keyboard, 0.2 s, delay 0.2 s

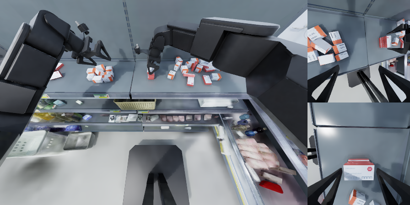R -19 348 452, -27 96 0, -1 0 100, 85. L -256 258 389, 38 87 32, 92 -36 -13, 99. Base. Camera 409, 0 86 51, 100 0 0

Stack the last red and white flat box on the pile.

R> d1 r15 s8 q1 z2
